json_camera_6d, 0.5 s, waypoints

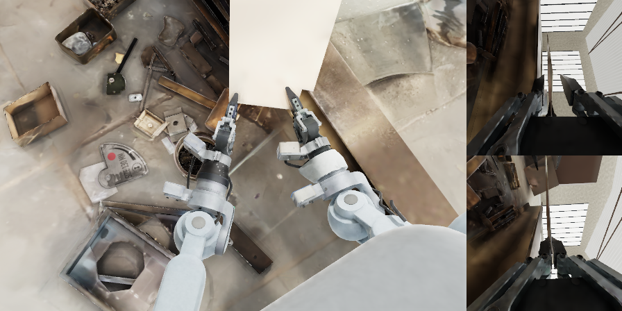R 118 -138 1027, -39 -88 27, 0 -29 -96, 3. L 4 -117 1020, 25 -93 28, 0 -29 -96, 27. Camera 1201, 0 -29 -96
{"right": {"position": [0.118, -0.138, 1.027], "rotation": [-0.920, 0.377, -0.110, -0.004, -0.289, -0.957], "gripper": 0.003}, "left": {"position": [0.004, -0.117, 1.020], "rotation": [-0.967, -0.244, 0.072, 0.002, -0.290, -0.957], "gripper": 0.027}}

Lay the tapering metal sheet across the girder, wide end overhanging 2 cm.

{"right": {"position": [0.118, -0.138, 1.027], "rotation": [-0.920, 0.376, -0.110, -0.004, -0.289, -0.957], "gripper": 0.000}, "left": {"position": [0.011, -0.142, 1.028], "rotation": [-0.967, -0.246, 0.070, 0.004, -0.288, -0.957], "gripper": 0.026}}
